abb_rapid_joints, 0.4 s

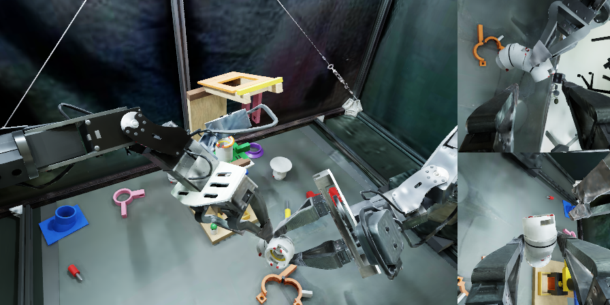R joints 16 -5 31 -80 29 47, -35 5 220, 24 85 -47, 74 16 66, 36. L joints 14 -9 17 -38 54 0, -13 49 260, -39 -59 -71, -74 -25 62, 52. Camera -225 189 633, 67 -32 -67, -42 -91 1
T_ROB_R: MoveAbsJ [16.3,-4.6,31.1,-80.0,29.0,47.4], vmax, fine, tool0;
T_ROB_R: g_MoveTo 36.0;
T_ROB_L: MoveAbsJ [13.7,-8.8,17.2,-38.4,54.0,0.2], vmax, fine, tool0;
T_ROB_L: g_MoveTo 51.6;

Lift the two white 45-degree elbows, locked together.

T_ROB_R: MoveAbsJ [12.5,-5.5,33.3,-88.0,16.5,36.3], vmax, fine, tool0;
T_ROB_R: g_MoveTo 0.0;
T_ROB_L: MoveAbsJ [7.7,-4.7,8.6,-24.8,60.5,9.8], vmax, fine, tool0;
T_ROB_L: g_MoveTo 52.3;
